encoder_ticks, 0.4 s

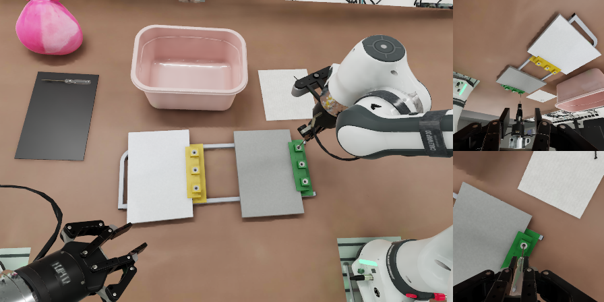R joints 55 -11 -27 -156 -8 146 7, 346 -331 131, -1 1 -100, 47 -88 -2, 10. L joints -75 -44 -14 -168 52 158 99, 65 97 318, 46 -58 -67, 78 62 0, 38. Camera 10 -9 859, 37 -11 -92, -4 -99 10
2673,1921,1736,277,1961,3710,2124,10,1192,1551,1889,141,2637,3841,3175,38

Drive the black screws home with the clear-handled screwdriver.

2619,1928,1797,266,1974,3724,2571,0,1192,1551,1889,141,2637,3841,3175,38
